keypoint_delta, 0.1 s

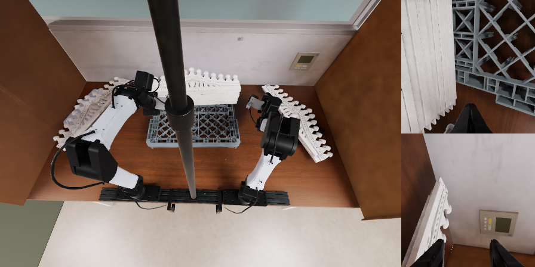R 367 700 643, 24 22 95, 9 -98 20, 38. L -206 637 519, 10 86 50, 4 50 -86, 0. Camera 863, 0 86 50, 100 0 0

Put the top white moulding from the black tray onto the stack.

R509544517520495499518486496 L500500499501500501501500501
